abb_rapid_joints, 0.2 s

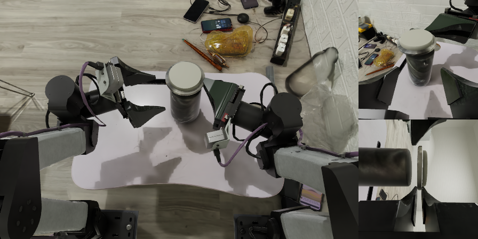R joints 12 85 18 65 -53 -90, 321 -46 435, 42 91 -1, 3 0 100, 8. L joints 2 88 25 68 73 -2, 306 80 425, 34 -94 3, -94 -34 -3, 87. Camera 9 -9 956, 39 5 -92, 3 -100 -4
T_ROB_R: MoveAbsJ [12.0,84.7,17.9,65.4,-53.1,-90.0], vmax, fine, tool0;
T_ROB_R: g_MoveTo 8.4;
T_ROB_L: MoveAbsJ [2.4,88.4,24.6,68.2,72.7,-2.4], vmax, fine, tool0;
T_ROB_L: g_MoveTo 86.9;

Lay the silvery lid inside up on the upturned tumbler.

T_ROB_R: g_MoveTo 0.0;
T_ROB_L: MoveAbsJ [2.5,89.2,24.8,67.6,72.9,-2.6], vmax, fine, tool0;
T_ROB_L: g_MoveTo 87.0;
